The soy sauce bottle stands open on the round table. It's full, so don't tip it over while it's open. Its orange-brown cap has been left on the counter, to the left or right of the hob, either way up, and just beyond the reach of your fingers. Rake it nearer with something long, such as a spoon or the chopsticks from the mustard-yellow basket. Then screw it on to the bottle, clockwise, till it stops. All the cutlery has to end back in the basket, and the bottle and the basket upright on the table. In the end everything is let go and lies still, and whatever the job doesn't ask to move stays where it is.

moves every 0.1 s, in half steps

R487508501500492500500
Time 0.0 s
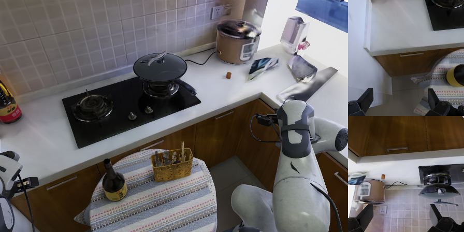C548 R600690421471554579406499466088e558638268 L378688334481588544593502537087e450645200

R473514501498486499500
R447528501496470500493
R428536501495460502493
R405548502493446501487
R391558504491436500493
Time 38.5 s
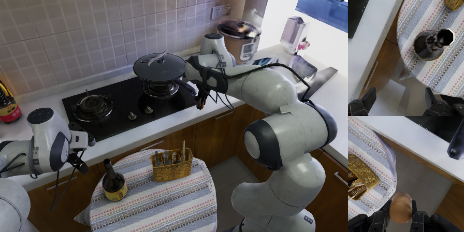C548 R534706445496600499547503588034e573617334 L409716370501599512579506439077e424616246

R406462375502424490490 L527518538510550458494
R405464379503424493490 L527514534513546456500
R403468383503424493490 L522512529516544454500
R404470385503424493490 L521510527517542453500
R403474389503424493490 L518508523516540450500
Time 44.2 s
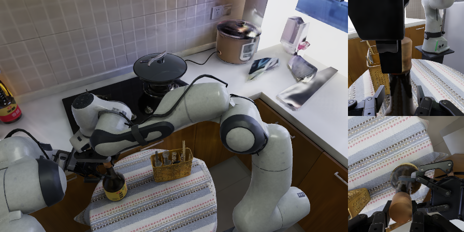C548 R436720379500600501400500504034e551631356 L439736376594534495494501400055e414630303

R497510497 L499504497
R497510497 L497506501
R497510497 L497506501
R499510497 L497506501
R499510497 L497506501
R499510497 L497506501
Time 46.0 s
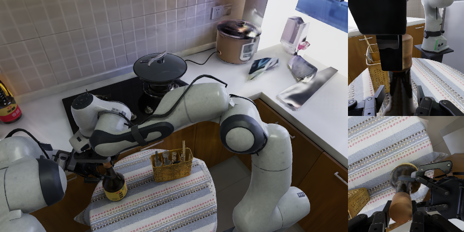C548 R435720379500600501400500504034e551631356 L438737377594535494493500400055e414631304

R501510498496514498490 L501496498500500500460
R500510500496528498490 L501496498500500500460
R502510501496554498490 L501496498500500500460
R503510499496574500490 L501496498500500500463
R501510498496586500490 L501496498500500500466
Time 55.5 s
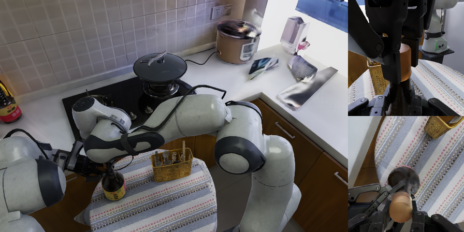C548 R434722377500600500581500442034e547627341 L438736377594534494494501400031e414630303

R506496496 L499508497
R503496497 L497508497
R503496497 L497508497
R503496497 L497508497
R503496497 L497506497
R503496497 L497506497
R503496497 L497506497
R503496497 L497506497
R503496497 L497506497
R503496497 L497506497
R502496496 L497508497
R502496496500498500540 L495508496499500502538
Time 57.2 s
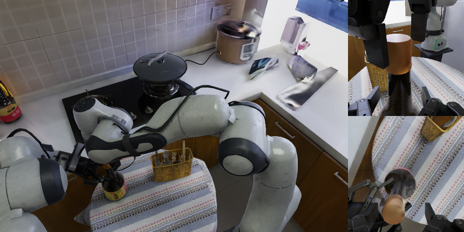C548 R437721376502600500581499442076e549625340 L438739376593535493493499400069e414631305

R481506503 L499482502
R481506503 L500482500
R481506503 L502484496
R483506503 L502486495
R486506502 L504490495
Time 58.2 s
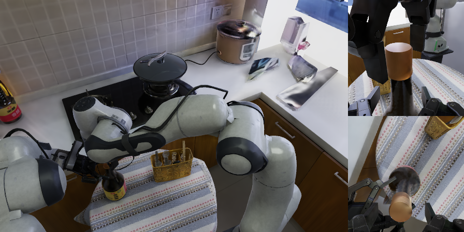C548 R434721377499600501581501441076e548626340 L437735377594534494493500400069e413630304

R504420500 L438458501
R510392498 L416442507
R514372498 L398432512
R517370497 L398434514
R517378497 L405442513
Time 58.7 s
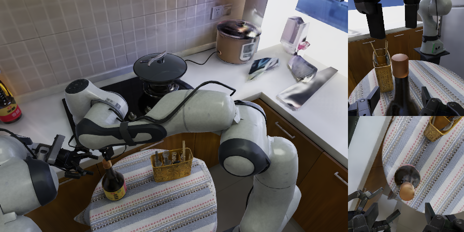C548 R433704378498600501580502441076e549625339 L424725377594534494493501400069e410629301

R517404497 L424458512
R517428497497496497500 L442472512
R515458496497496497500 L465490511
R515476496498496495500 L479502508e480512511
R515488496498496495500 L488512508e484512512
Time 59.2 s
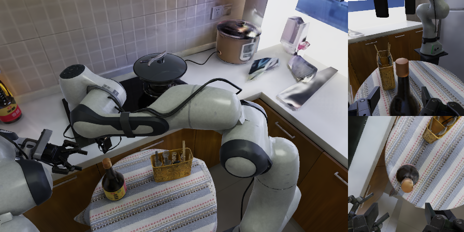C548 R433691378498600501581502441076e550625338 L414717377594534495494502400069e407629300

R515494496 L490514507
R512494497 L491512509
R512494497 L491512509
R510494498 L491512509
R505496498 L492514508
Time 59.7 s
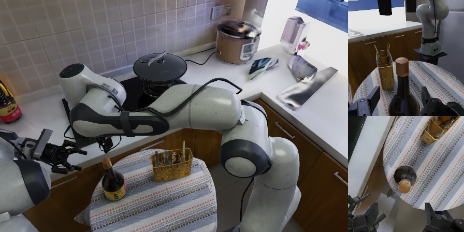C548 R435691377500600500581500442076e549625338 L413718378594534494494500400069e406630301

R503498499 L495512507
L498508504
hold
hold
L501494498
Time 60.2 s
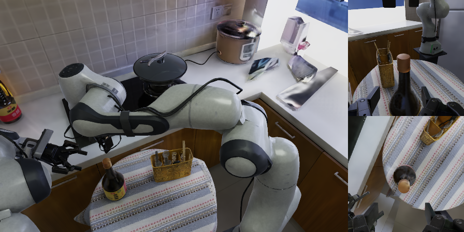C548 R435691377500600500582500442076e549625338 L413719379594534493493499400069e405631302

L501494498
L502494496
L502496496
L502496496
L501496498
L501496498
L501496498
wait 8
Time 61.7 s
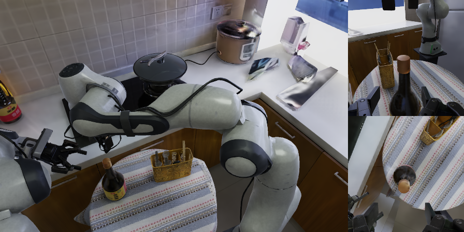C548 R435691377500600500582500442076e550625338 L413718379594534493493500400069e405631302

hold
L503502497
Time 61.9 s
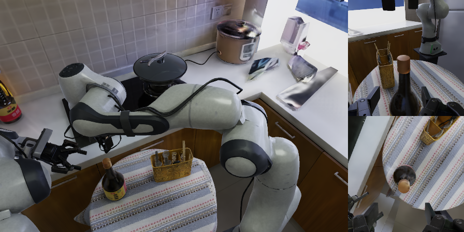C548 R435691377500600500582500442076e550625338 L413718379594534494493500400069e405631302

done
